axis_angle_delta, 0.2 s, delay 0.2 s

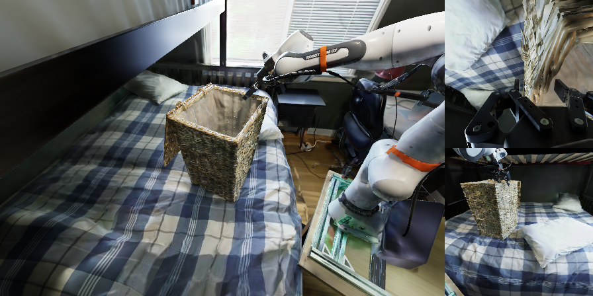R 617 -94 488, 58 7 -81, -13 99 0, 60. Camera 236 659 906, 42 -60 -68, -82 -58 0

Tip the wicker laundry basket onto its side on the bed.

position: -0.2 0.1 0.1; rotation: 0.53 -0.71 0.46 0.2; gripper: 6.0
